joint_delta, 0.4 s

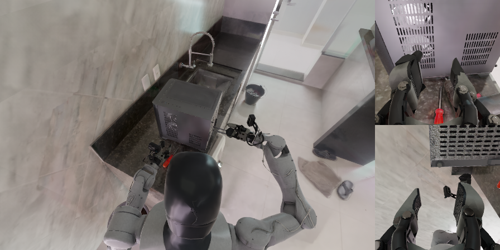R joints -22 -24 51 -95 74 25 43, 508 -192 370, 46 88 -6, -2 -6 -100, 48. L joints 92 -76 -86 -130 70 -8 -23, 468 157 210, 92 -38 6, -38 -92 1, 36. Camera -68 -1 1101, 62 4 -79, 8 -100 1

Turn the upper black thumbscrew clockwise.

R492520506491498484505501 L500500500500500500500501
